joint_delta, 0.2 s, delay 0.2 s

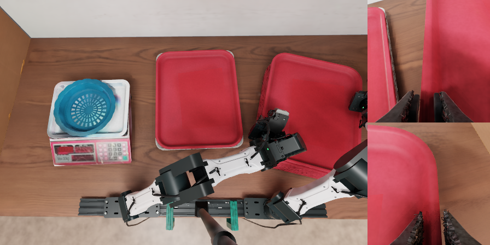R joints -45 113 74 -3 -17 -26, 401 -592 120, 70 -30 -65, -27 -95 15, 14. L joints -72 129 100 -23 -47 -33, 302 -221 131, 83 -15 -53, -26 -95 -15, 12. Camera 32 45 916, 31 2 -95, 1 -100 -2

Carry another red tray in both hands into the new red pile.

R500499500491506485486 L495525500509486497488
